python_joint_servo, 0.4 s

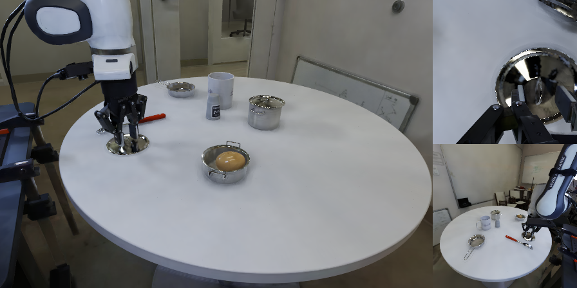R joints 14 25 -5 -153 24 178 43, 388 25 19, 0 0 -100, 84 54 0, 39. Camera 314 -594 361, 39 77 -51, 90 -43 3
arm.servo_j([0.249, 0.435, -0.088, -2.669, 0.426, 3.107, 0.751])
arm.gripper.move(0.039)

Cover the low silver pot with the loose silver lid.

arm.servo_j([0.249, 0.436, -0.087, -2.669, 0.426, 3.107, 0.751])
arm.gripper.move(0.000)
